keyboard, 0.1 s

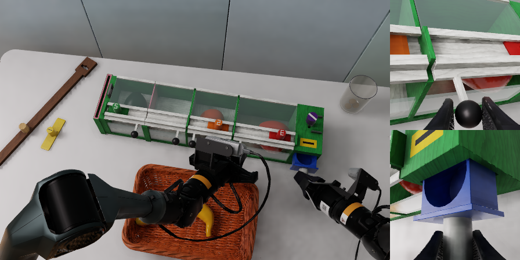R 250 876 273, -44 55 70, 69 71 -12, 20. L 99 846 324, 58 49 65, 81 -42 -41, 18. Camera 939, 0 91 41, 100 0 0

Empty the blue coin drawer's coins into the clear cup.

R> w2 x13 L> x6
